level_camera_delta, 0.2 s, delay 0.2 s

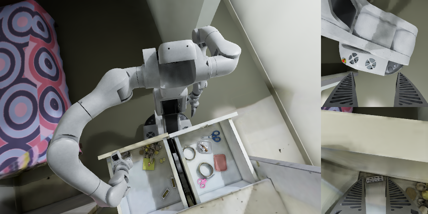R -234 1036 -84, -16 94 29, 89 1 46, 59. L 249 1323 273, -9 92 -39, -43 31 84, 119. Base. Camera 1055, 0 97 23, 100 0 0

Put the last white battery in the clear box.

R500505498500500500501 L500500500500500500500 B500500500
